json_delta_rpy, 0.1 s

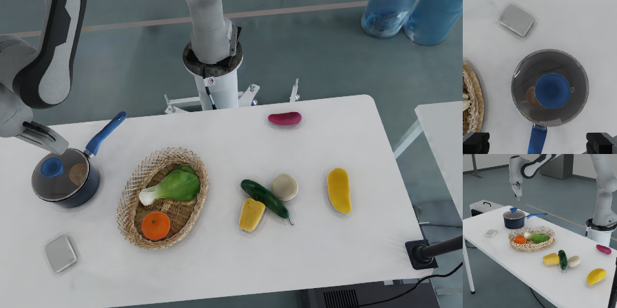R 616 -233 237, 0 0 -100, -13 -99 0, 78. Camera 836 356 895, -42 -16 -89, -26 96 -5

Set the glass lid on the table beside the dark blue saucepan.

{"arm": {"position": {"x": 3.2, "y": -8.6, "z": -7.1}}}
